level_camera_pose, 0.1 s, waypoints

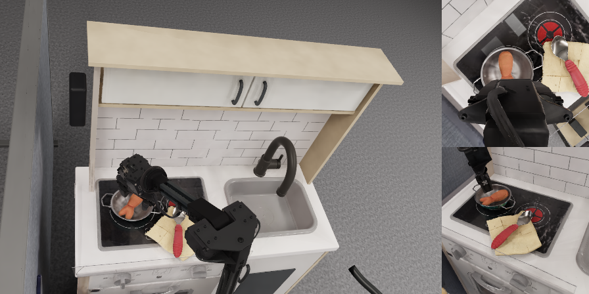R 20 801 527, 10 98 19, 88 0 -48, 49. Camera 891, 20 73 66, 97 -26 0
R505700382510598519588500452049

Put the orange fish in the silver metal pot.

done
